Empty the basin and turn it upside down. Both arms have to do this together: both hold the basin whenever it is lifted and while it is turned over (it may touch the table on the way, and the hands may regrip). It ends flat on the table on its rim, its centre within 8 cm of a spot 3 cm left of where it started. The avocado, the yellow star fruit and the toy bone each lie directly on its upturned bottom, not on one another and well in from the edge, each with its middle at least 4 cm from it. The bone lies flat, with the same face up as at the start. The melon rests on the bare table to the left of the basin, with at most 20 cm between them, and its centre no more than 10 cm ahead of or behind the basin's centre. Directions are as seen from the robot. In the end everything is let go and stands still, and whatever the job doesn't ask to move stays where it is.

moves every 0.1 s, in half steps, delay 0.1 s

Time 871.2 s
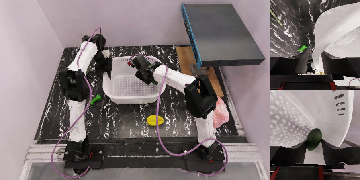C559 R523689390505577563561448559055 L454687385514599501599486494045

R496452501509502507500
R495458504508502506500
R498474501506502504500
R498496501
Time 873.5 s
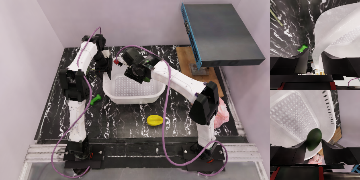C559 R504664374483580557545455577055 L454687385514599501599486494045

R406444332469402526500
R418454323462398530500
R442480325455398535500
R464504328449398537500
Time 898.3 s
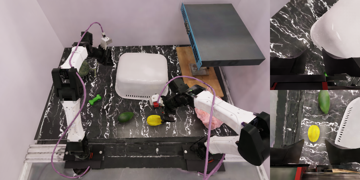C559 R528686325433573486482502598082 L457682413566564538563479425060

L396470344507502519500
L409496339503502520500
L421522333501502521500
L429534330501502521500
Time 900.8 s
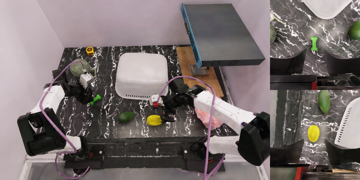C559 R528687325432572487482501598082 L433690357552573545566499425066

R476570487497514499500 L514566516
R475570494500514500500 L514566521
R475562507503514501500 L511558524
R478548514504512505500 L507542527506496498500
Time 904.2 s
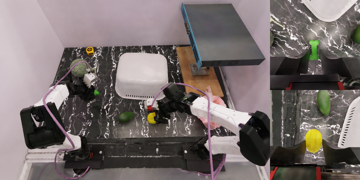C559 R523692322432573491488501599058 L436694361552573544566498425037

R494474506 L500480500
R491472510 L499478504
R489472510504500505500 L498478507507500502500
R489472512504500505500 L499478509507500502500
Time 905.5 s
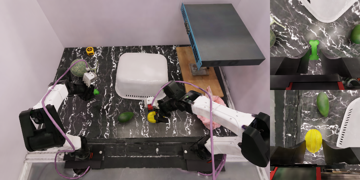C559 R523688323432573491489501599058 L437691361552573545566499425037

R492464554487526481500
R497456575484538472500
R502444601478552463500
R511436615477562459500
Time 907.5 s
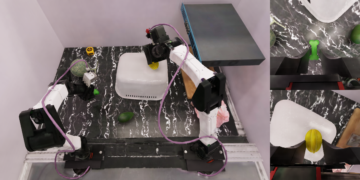C559 R523666402476577559593502536058 L436691361552573545566499425037

R513500525513510500515 L505490509494500502500
R516500522509510497515 L511480519490498501500
R517502519509510497513 L527452539480494505500
R517498519509508497500 L540436552471490508500
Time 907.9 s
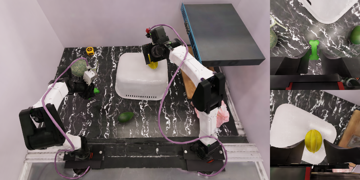C559 R522666403476575561594502534071 L437689363551574544566499425037

R517482511508508497500 L559418558464482513500
R515462501506506498500 L568414554459476517500
R515424478504502499500 L579418542461468520500
R516388456 L582422534463462522500
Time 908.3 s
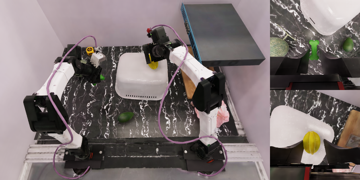C559 R524666405479575563595500531072 L448673378546580539568497427037

R529376407499492498500 L592434533474454522500
R540382363495486498500 L600440537485448522500
R552418324489480493500 L616462535497446516500
R555458309485476493500 L627478535508448510500
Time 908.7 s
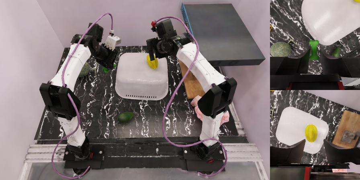C559 R529649395478573565595500532072 L468659388533585540578499438037

R551504308480472490500 L637500526515452501500
R546532312477468489500 L643508528521454495500
R546548325479468488500 L638518525528460488500
R545552333480470490500 L637518532534464482500
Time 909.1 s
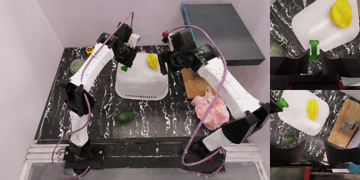C559 R540645367475577559592499539072 L492659388524585547587503450037

R538550357483472493500 L602528532531470480500
R531550379485474495500 L571546532526474482500
R520546412487478494500 L535548532519480489500
R512542432487480494500 L512532534518484491500
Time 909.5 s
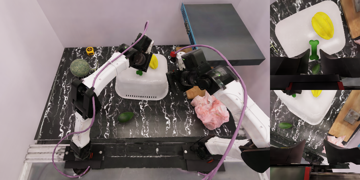C559 R548651346472579554588499547072 L509667387524579556591501458037

R502530459487484494500 L505502532518488491500
R496524472488488496500 L500496525515492495500
R493518481490488495500 L498496518509492497515
R491518482490490497500 L496496514509494497515
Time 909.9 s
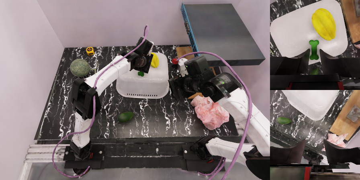C559 R549653342471580552587499550072 L510670389525576560592500461038

R492516484490490497500 L496496512508494499512
R494516483490490497500 L494496513508494499500
R495514485492492496500 L495488510508496499500
R496512489492494496500 L497486510508496497500
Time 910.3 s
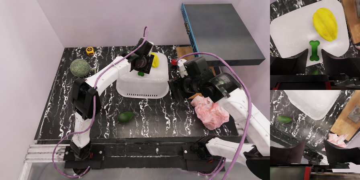C559 R549654340470581550586500552072 L510671390524576561593501463051

R498510494495496498500 L498488505
R499506498 L498488501
L495470493
L493454487
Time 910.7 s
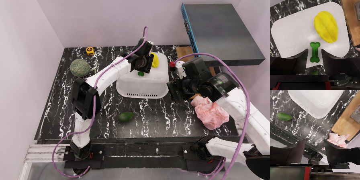C559 R548655339470583547584500554072 L510671391523574563593501464051

L486418467500504500533
L477388447498510501533
L453392404497524499523
L431412365497540499500
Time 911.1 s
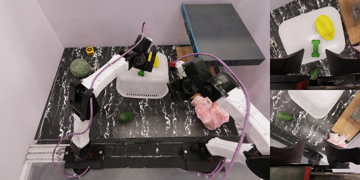C559 R548655339470583547584500554072 L508661389524573564593501464082

L417466332496554499500
L423506326496564499500
L436548342497566499500
L449570357501566497500
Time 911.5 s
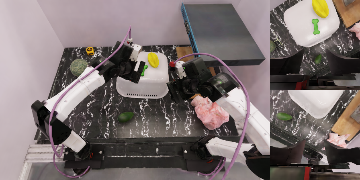C559 R548655339470583547584500554072 L493652363537572559585499447083

L461588365504566494500
L466592368508566493500
L477596383511562490500
L487602397513560489500
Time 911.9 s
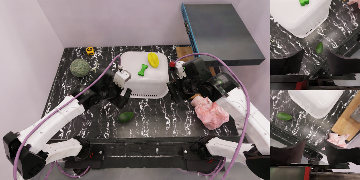C559 R548655339470583547584500554072 L481667340551571548569499428083

L506600432509548490500
L520594461506538492500
L532568489504528492500
L534548501504522492500
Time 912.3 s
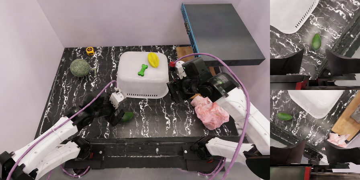C559 R548655339470583547584500554072 L477683328561568541556500417083

L531522504504518494500
L526510501502516495500
L520504497499514498500
L516510492496514499500
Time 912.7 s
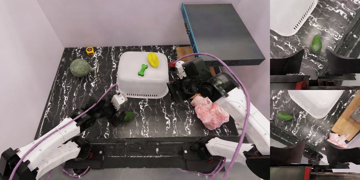C559 R548655339470583547584500554072 L479686329563565542554502416083

L513512489494512502500
L513514489494512502500
L511512490494512502500
L508506493496508499500
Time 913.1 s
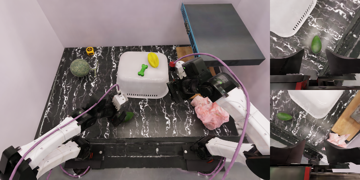C559 R548655339470583547584500554072 L480687329564566540552501415083

L505500496
L502496499
L501496502
L499496503
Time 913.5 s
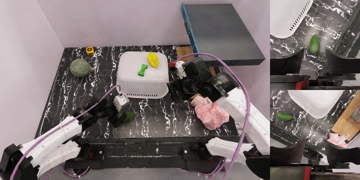C559 R548655339470583547584500554072 L481688328566566536549499413083

L499496503
L499496503
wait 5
L503512503
L508526504
L513550506
L512576504
L511584502
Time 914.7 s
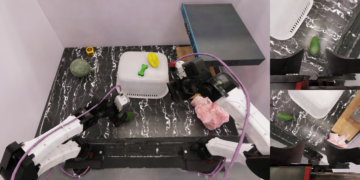C559 R548655339470583547584500554072 L483690329567565536548500412083

L512574509500494500500
L514552514506494498500
L512542515505492496500
L507526513505494496500
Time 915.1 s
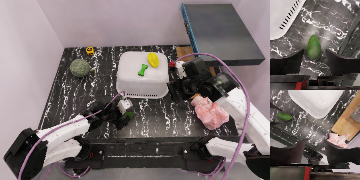C559 R548655339470583547584500554072 L484701329566567535548499412083

L503516508503494497500
L499510503502494499500
L494514500500494500500
L492518494497494503494
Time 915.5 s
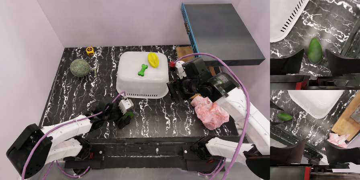C559 R548655339470583547584500554072 L486702331567565537548501412083

L490518495497494503494
L489518493495496504488
L494512496497496503488
L497506497498498501488
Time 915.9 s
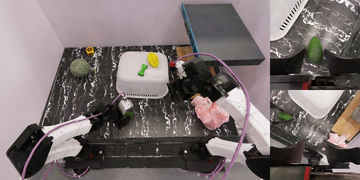C559 R548655339470583547584500554072 L485704330566565538550500413073

L499502498500500500488
L500502500500500500488
L500500500500500500488
L501498502500500500488
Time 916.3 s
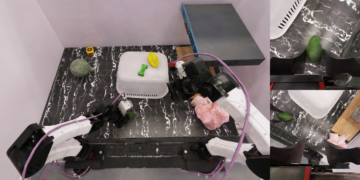C559 R548655339470583547584500554072 L485704330565566538550500414057

L500498500500500500488
L500498500500500500488
L500498500500500500488
L500498500500500500494
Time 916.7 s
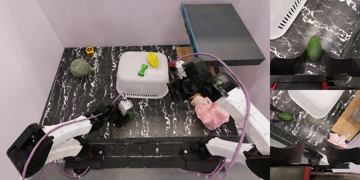C559 R548655339470583547584500554072 L485704330565566538550500414054

L500498500500500500494
L500500500500500500494
L500500500500500500504
L500488500
L500478500
L500456500
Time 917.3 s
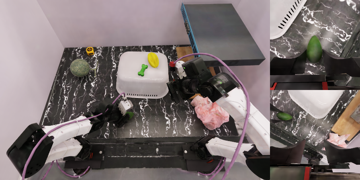C559 R548655339470583547584500554072 L485704330565566538550500414054

L503434501
L505418507
L504420505
L499444496
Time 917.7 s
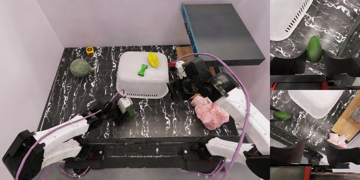C559 R548655339470583547584500554072 L485695331566564539550501414054

L495464491495500504500
L493482492495500504500
L496486495
L500484500
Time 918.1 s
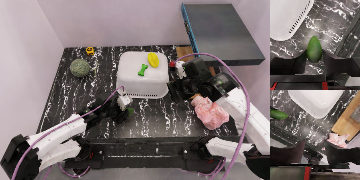C559 R548655339470583547584500554072 L485691330565566538550500414054

L503482503
L506480504
L506478504
L506480504
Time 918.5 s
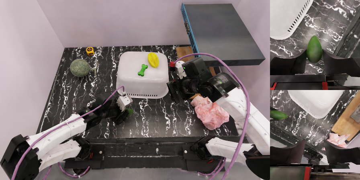C559 R548655339470583547584500554072 L485691330564567537550499414054

L503486503
L500496500
hold
hold
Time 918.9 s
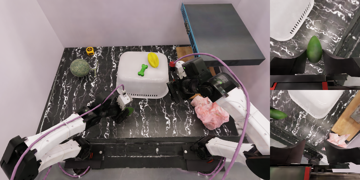C559 R548655339470583547584500554072 L485689330565566538550500414054

hold
hold
L503490514497496503500
L504478528494490506500
L509452561487478511500
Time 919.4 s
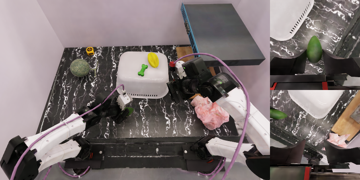C559 R548655339470583547584500554072 L485688331565566538551500414054

L510436583483468517500
L512418604480460520500
L507410616478454523500
L505412621481452519500
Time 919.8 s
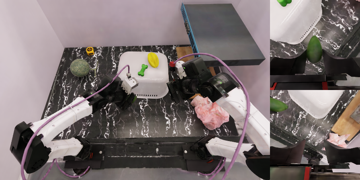C559 R548655339470583547584500554072 L491674345557570543561499421054

L504418624483450519500
L501438629488448515500
L503452639493448511500
L500478655500446506500
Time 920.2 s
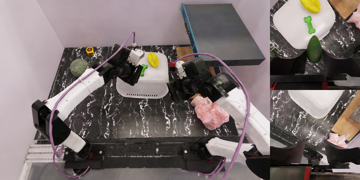C559 R548655339470583547584500554072 L497655368545572553577499436054

L498496668505444502500
L493524666508446499500
L491544660511448496500
L486568615509460497500
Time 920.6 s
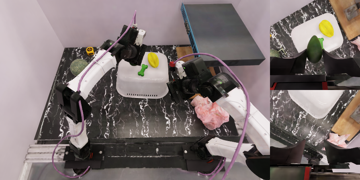C559 R548655339470583547584500554072 L500653393531570564590500456054

L489576582511472496500
L490562550511482496500
L492554532509488497500
L492530526509492497500
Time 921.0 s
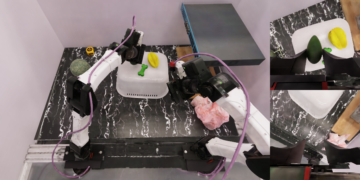C559 R548655339470583547584500554072 L499664402523570568594501467054

L494512524509494497500
L493502522510494499515
L489502517508494499515
L488504515504494501512
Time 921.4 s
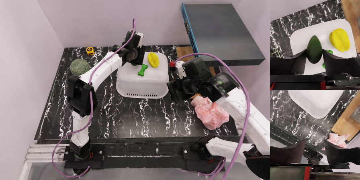C559 R548655339470583547584500554072 L500666404523568570595500468062

L487508511503494501500
L486504509
L489504506
L494504502
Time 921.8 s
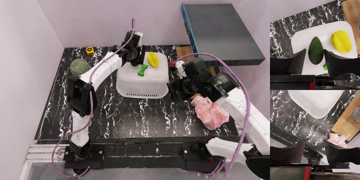C559 R548655339470583547584500554072 L499666405522567571595501470068

hold
L498482494
L498468488
L482434473
L468400458
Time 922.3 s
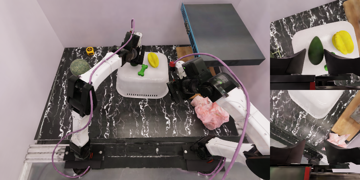C559 R548655339470583547584500554072 L498667405521567571596501471068

L424382440496496501500
L383374429494492502500
L350400413489490504500
L340436402483490506500
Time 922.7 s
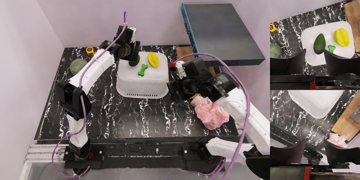C559 R548655339470583547584500554072 L487653400517567572597501476068

L350482383475494509500
L363512372470498511500
L377524363469502509500
L384522359470502506500
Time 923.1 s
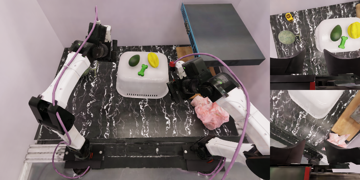C559 R548655339470583547584500554072 L461645386507571570599502487068

L397522352472502504500
L411524351473502501500
L434532362474504499500
L452538377474504499500
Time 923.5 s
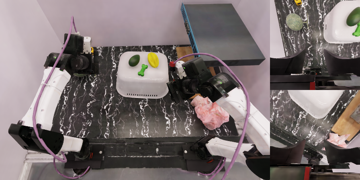C559 R548655339470583547584500554072 L442646367501576565600503495068

L475536405476508498500
L487532428478510497500
L500526453482512498500
L508522468484512497500
